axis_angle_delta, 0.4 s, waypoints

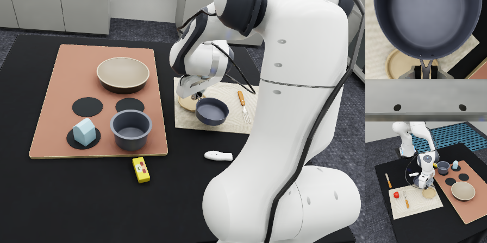R 581 -20 83, 0 0 -100, -55 83 0, 15. Camera -202 251 727, 69 -21 -69, -15 -98 15

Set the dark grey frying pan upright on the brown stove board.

position: 7.2 7.5 0.7; rotation: 0.00 0.02 -1.00 32.3; gripper: 0.0
